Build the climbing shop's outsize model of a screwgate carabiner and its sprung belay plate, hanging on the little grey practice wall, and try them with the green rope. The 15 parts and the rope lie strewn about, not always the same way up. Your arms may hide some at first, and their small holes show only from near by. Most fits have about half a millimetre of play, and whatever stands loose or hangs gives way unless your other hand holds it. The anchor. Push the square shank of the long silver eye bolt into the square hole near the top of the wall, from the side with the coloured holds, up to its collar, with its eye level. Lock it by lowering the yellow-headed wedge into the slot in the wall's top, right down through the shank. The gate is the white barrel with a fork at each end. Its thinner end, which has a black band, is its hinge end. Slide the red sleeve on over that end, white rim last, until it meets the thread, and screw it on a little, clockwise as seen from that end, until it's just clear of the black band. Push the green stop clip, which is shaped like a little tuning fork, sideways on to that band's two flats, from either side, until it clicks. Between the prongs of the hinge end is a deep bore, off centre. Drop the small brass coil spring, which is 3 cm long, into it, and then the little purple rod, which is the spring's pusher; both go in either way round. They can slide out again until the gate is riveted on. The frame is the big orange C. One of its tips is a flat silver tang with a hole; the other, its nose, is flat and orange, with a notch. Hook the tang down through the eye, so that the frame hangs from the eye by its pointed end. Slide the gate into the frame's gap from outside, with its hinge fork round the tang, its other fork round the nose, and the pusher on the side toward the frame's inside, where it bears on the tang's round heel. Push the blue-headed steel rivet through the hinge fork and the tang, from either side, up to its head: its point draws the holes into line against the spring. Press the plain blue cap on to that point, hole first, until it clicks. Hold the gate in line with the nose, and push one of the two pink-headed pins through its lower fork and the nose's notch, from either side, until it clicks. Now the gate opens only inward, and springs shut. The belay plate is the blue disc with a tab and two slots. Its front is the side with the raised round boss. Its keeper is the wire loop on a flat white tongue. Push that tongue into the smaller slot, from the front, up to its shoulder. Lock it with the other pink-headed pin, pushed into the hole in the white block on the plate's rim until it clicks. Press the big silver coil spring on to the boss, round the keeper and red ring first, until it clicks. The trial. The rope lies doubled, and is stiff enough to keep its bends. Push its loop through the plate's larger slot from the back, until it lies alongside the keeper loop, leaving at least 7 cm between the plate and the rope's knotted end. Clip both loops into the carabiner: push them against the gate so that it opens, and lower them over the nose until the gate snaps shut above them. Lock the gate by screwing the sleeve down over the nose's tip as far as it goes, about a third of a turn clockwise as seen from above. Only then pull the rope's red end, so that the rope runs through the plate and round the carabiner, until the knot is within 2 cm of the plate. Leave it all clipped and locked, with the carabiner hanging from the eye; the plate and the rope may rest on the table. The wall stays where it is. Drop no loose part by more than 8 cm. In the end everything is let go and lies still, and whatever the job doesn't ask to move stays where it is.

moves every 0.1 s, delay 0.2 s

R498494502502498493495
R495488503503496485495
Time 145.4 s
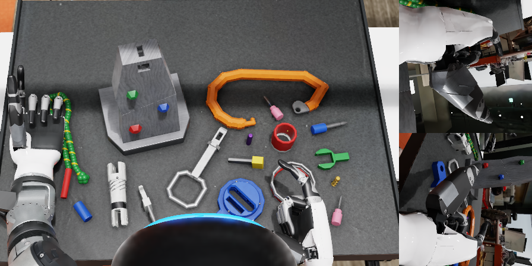C565 R532688314420473554556500583096e551667247 L441682357483437576515422439096e462659277

R488484504505492479493
R483484506506491478494
R487487508506492478492
R491490507506493477495
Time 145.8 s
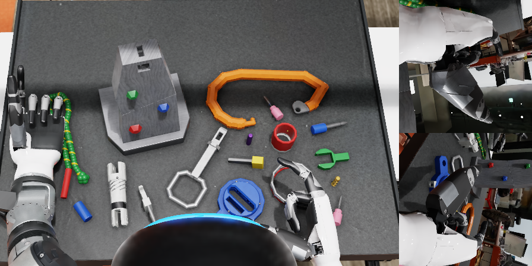C565 R531684315414488550551487585088e556665242 L441682357483437576515422439096e462659277

R494491507506494477493
R494492507506494478495
R495492507506494478493
R496492508507495477500
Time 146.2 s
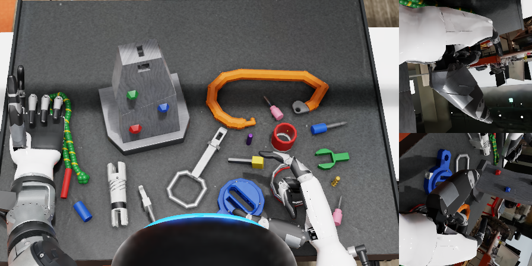C565 R527682316409508541537471588077e561663240 L441682357483437576515422439096e462659277

R496493507507495477493
R497494508507495477495
R497495508506495477493
R497495508506495477500
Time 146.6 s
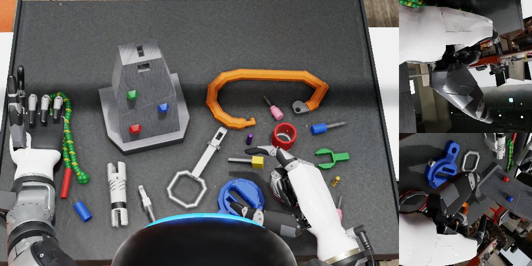C565 R524682317411529535521457588066e564662240 L441682357483437576515422439096e462659277

R497494509507495478493
R497495509508494477495
R497496510508494477493
R496496509508494477495
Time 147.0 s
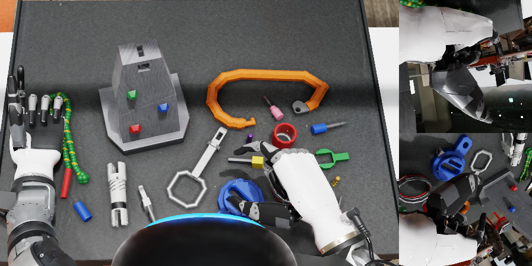C565 R522682319419550530502450587055e566661241 L441682357483437576515422439096e462659277

R496497508507495478493
R496498508507495478495
R496498509507494477493
R495499509508494477495
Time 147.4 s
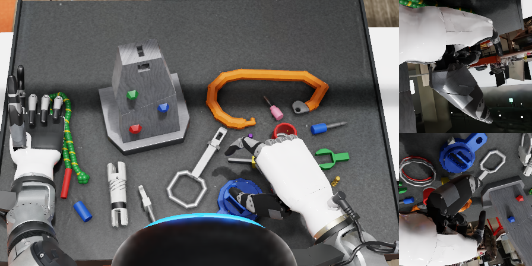C565 R520684320432567528482447583044e567660244 L441682357483437576515422439096e462659277

R496500509508494477493
R496501509507495478500
R496501509507494478500
R496502509508494478500
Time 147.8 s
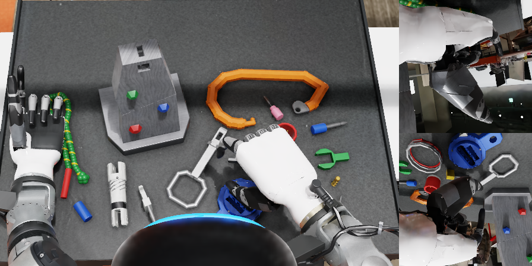C565 R517686322449582528461450577033e567660248 L441682357483437576515422439096e462659277

R495503509508494478500
R496504509508495477500
R496504510508495478500
R495504510508495478500
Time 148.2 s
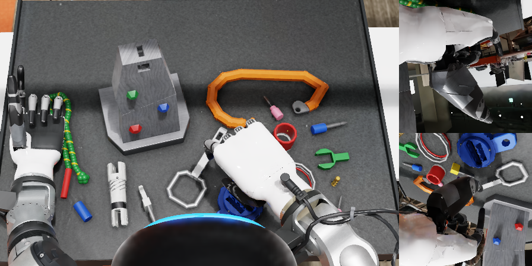C565 R515689323469591529443458570033e566661253 L441682357483437576515422439096e462659277

R495505510508494478500
R496507510507495478500
R497509510507495478500
R496510510507495478500
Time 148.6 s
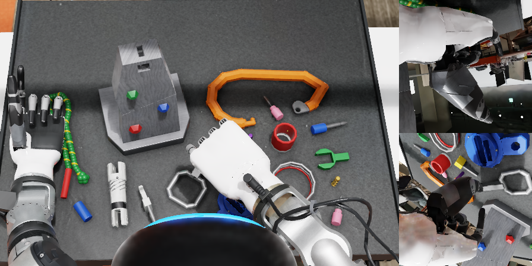C565 R513693325491594534428470563033e563662258 L441682357483437576515422439096e462659277

R497511510507494478500
R497510510507495480500
R499506508506497485500
R499504508505498489500
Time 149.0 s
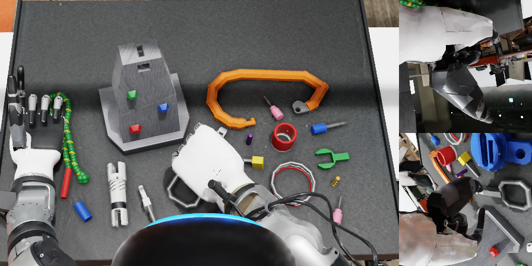C565 R511699326511591539418486555033e560662263 L441682357483437576515422439096e462659277

R500502509505498492500e500495513
R499501509505498493500e501494515
R499501508504499493500
R497502506503499495500
